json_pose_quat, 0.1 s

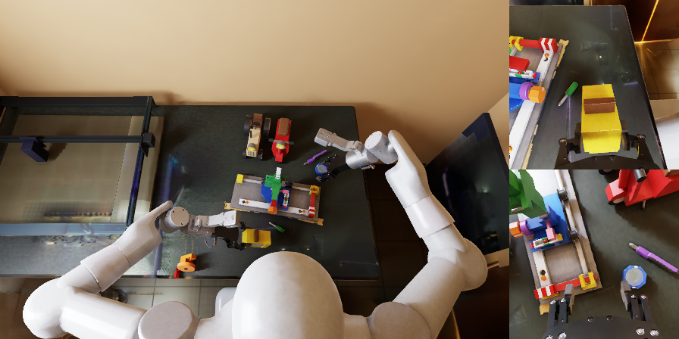R 515 -182 149, 13 48 -87, 92 -39 -8, 58. L 298 82 104, -4 -80 -59, -100 0 6, 46. Camera 36 52 1191, 42 0 -91, 0 -100 0
{"right": {"position": [0.515, -0.182, 0.149], "rotation": [0.172, -0.810, -0.526, -0.193], "gripper": 0.058}, "left": {"position": [0.298, 0.082, 0.104], "rotation": [0.338, 0.641, -0.621, 0.300], "gripper": 0.046}}

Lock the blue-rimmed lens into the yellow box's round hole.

{"right": {"position": [0.541, -0.199, 0.137], "rotation": [0.138, -0.830, -0.512, -0.172], "gripper": 0.059}, "left": {"position": [0.298, 0.084, 0.103], "rotation": [0.339, 0.640, -0.621, 0.300], "gripper": 0.001}}
